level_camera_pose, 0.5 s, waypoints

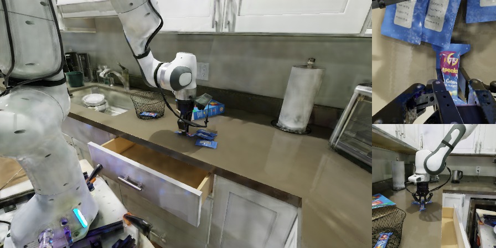R 5 410 744, 1 100 1, -33 1 -94, 25. Camera 430, 1 44 90, 100 -2 0
R501603436501600501467501406025

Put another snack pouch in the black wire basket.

R495591438500600500467500406000
